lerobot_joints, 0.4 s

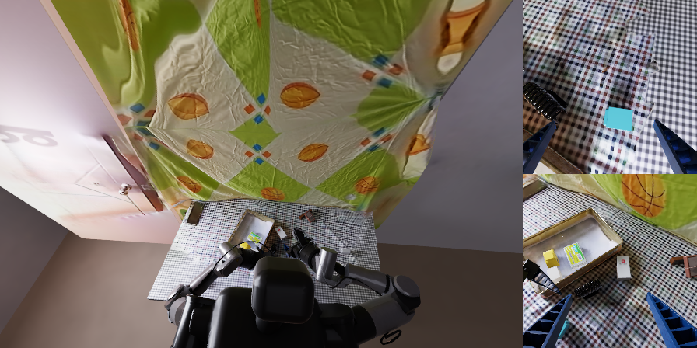R joints -42 -76 48 -144 147 -58 143, 377 -115 268, 61 38 -70, 56 -83 3, 79. L joints -18 30 -31 -111 -125 -68 -51, 304 3 105, 13 -64 -75, -98 -20 0, 101. Camera -62 17 1338, 63 4 -78, 7 -100 1
{"right_j1.pos": -41.8, "right_j2.pos": -76.2, "right_j3.pos": 48.3, "right_j4.pos": -144.1, "right_j5.pos": 147.4, "right_j6.pos": -58.5, "right_j7.pos": 143.1, "right_grip.pos": 79, "left_j1.pos": -17.7, "left_j2.pos": 30.0, "left_j3.pos": -30.9, "left_j4.pos": -111.3, "left_j5.pos": -124.6, "left_j6.pos": -67.8, "left_j7.pos": -51.3, "left_grip.pos": 100}

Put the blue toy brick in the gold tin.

{"right_j1.pos": -41.8, "right_j2.pos": -76.2, "right_j3.pos": 48.3, "right_j4.pos": -144.1, "right_j5.pos": 147.4, "right_j6.pos": -58.5, "right_j7.pos": 143.1, "right_grip.pos": 79, "left_j1.pos": -23.4, "left_j2.pos": 32.7, "left_j3.pos": -38.2, "left_j4.pos": -109.8, "left_j5.pos": -124.9, "left_j6.pos": -69.7, "left_j7.pos": -52.3, "left_grip.pos": 100}
